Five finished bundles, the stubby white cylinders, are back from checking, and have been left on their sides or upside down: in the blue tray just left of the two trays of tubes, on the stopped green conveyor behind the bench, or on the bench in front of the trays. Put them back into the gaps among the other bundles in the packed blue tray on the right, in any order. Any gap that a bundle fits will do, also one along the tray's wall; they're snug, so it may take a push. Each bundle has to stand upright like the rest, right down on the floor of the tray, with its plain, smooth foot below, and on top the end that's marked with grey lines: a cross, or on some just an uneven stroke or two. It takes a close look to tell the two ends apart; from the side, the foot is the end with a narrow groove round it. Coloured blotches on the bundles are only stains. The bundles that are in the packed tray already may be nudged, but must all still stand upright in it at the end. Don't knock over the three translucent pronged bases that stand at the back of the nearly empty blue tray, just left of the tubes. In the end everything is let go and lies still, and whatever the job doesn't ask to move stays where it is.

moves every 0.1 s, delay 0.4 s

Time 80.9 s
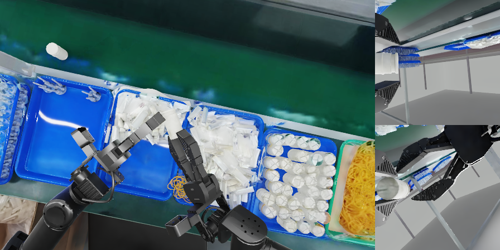C588 R495668251458497591552417522038e586623159 L486667263577505564510401495063e386680153

R532495493488499492490 L468498515497498514500
R524496496492499494490 L476498513499499509500
R522496497493500495490 L477499514499499508500
R525499496490500495490 L472505516497499511500
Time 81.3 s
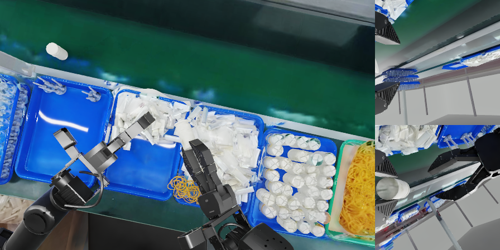C588 R504669245457524587541419542038e589603151 L478667263573524564530405502065e378678157

R528497497491499494490 L468504520498499511500
R529497499492499494490 L469505520498499510500
R530499499492500495490 L468507520497498510500
R529498499492500495490 L469506521498498510500
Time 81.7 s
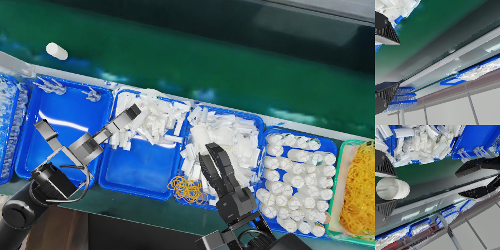C588 R515669242459541582534423555038e588586144 L468668268567538564545411506065e372675163

R530499499492500494490 L470506521498499509500
R530499500493500494490 L469508521497499509500
R529500500492500495490e495491491 L469508521498499509500e495490514
R529500500492500495490e496494492 L470507521498499509500e496490513
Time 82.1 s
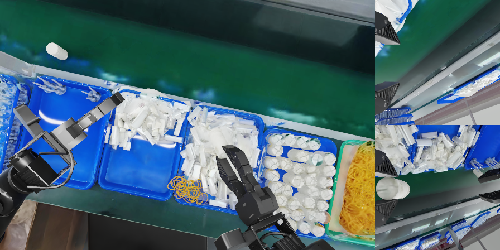C588 R526669240461555574527430566038e584575138 L455672276559550563558419510065e366670170

R530498502492500495490 L469508521497498509500
R529500501492500495490 L470508521498498509500
R530500502492500494490 L471510520498499509500
R530503500491499494490 L471512520497499509500
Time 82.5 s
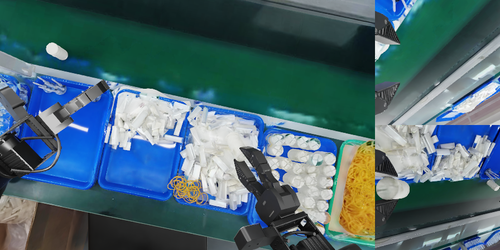C588 R538670239465567566521437575038e581569135 L444676284552560561568428513065e362665176

R529502501492499495490 L471511520497499509500
R529504501491500495490 L472511520497499509500
R528505501490500494490 L471511520497499510500
R527505501491499494490 L471511520497499510500
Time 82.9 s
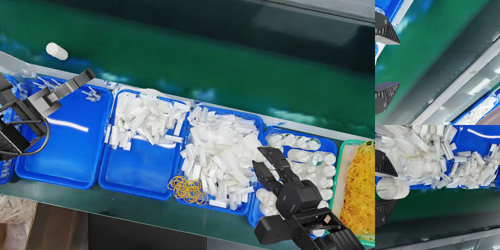C588 R550670238470577556516446583038e580567134 L432680292542568560577438516065e360659182

R526506501490499495490 L472512520498499510500
R526507501489500494490 L472514520497498510500
R524507502490500494490 L477513518497499509500
R521509502490499494490e506512515 L477512518497499510500
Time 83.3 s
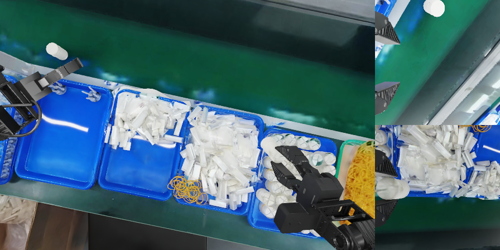C588 R562672238477587544511458590038e580566137 L420685300532576557585450519065e359653189

R522511501488499493490e507515517 L477514518497499511500
R515509502491499495490 L482511515497499509500
R510508503492499496490 L486511512497499509500
R509510500492500496490 L488511511497500509500
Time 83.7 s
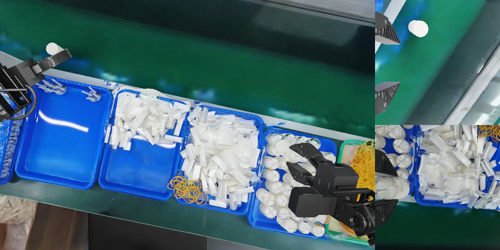C588 R573674237484594529507472596038e581568143 L409691308519582554591464522065e361647196

R507509501493500496490 L491510508497500507500
R505508500494499497490 L491507507498499506500
R501505501497500499490 L496504504499500504500
R501505500497500499490 L499504503499500504500
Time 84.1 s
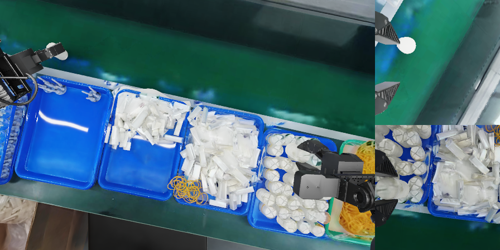C588 R579678237492599515504485599038e584573149 L401696314505586551595479525065e365642202

R501506499496500498490 L498506503499500505500
R500507500496500498490 L499507502498500505500
R500506500497499499490 L498506502498500505500
R500506500497500499490 L498505503498499505500
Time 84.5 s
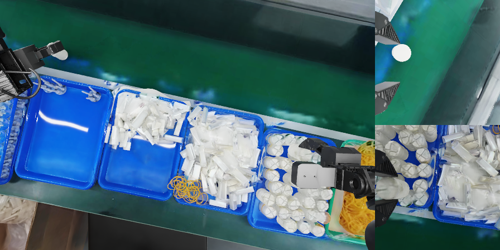C588 R581680237496600508503492600038e585576153 L397699317498587549596488526065e369639205

R501506499496500498490 L498505503498499505500
R499505499 L500503501499500503500
R499503500
hold
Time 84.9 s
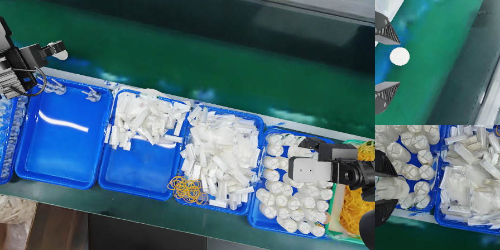C588 R582682237499600503503497600038e585579155 L396702318491588547596496526065e372638208

hold
R500502499
R500502499
hold
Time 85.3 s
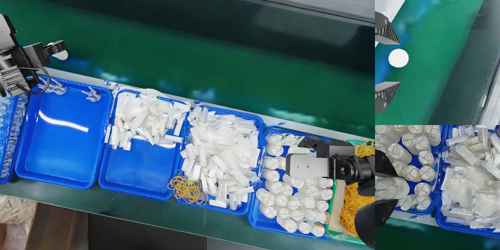C588 R582683237500600500502500600038e586581157 L396703318488588546596499527065e375637209

hold
R499504500498500503490 L500503501
R498507500496500506490 L499505501
R499506502497500506490 L500504501
R499506502499500503490 L500503502
R500506501 L500504502
R499505500 L500503502
R500504501 L500503502
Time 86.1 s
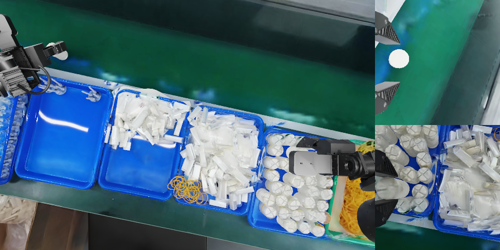C588 R582684237495600496502504600038e586584158 L395704318487588546596500527065e375637209

R500504500 L500504503
R501505500 L499505503
R501505499 L499504502
R500506499 L499504502
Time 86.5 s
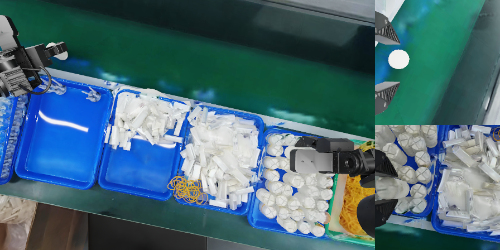C588 R582687237493600496502504600038e587587158 L395706318487588545596500527065e376637209

R500506499 L500505503
R500507499 L499505503
R500508500 L499504503
R499506500 L499502502
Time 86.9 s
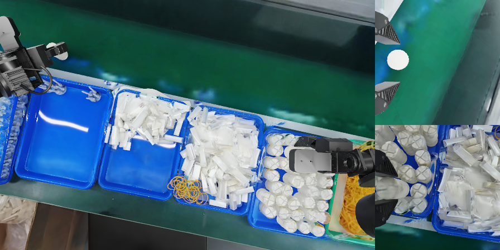C588 R582688237493600496502504600038e587588158 L395708319487588546596500527065e376637209

R499505500 L500502502
R500506501 L500504502
R500505500 L500503502
R499505500 L500503502
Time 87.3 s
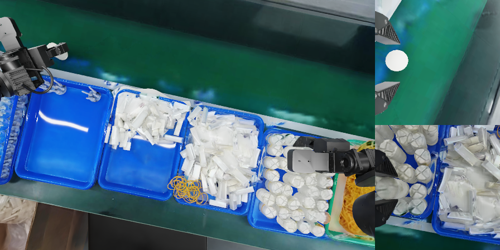C588 R582691237493600496502504600038e587590159 L394711319487588545596500527065e378637210

R500507501 L499503503
R500506500 L499502502
R499505500 L500502502
R500506500 L500503503
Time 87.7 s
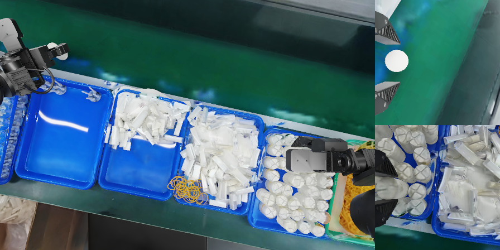C588 R582693237493600496502504600038e588591159 L394713320488588545596500527065e378637210

R499505500 L500502502
R500505501 L499502502
R500506501 L499503503
R499506500 L499502502
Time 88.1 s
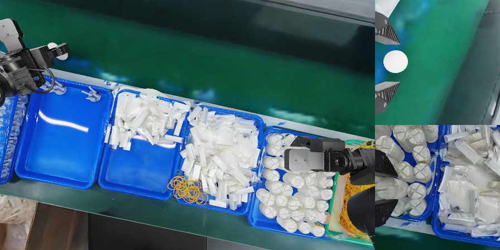C588 R582695237493600496502504600038e588593159 L393714320488588545596500527065e379636210

R499505501 L499502502
R500506501 L499503503
R500505500 L500502502
R500505500 L500502502500500500495
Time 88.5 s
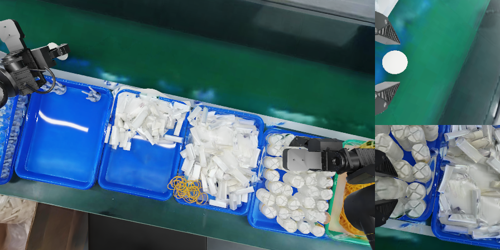C588 R582697237493600496502504600038e588595159 L393716320488588545596500527065e381636211

R500506501 L499503503500500500495
R499505501 L499502502
R499502501500501500514 L500500502501500500462
R499500501500500500509 L500499502501500500463
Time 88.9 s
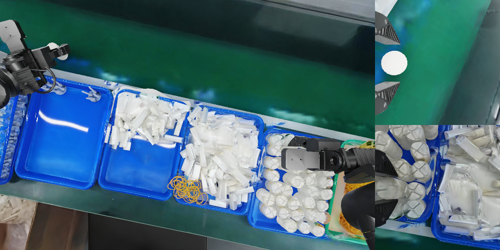C588 R582700237493600496502504600038e588597159 L392718321488588545596500527064e382636211

R499500500500500500506 L499500500500500500472
L499500500500499500486
L499500500500499500485
L499500500500500500485
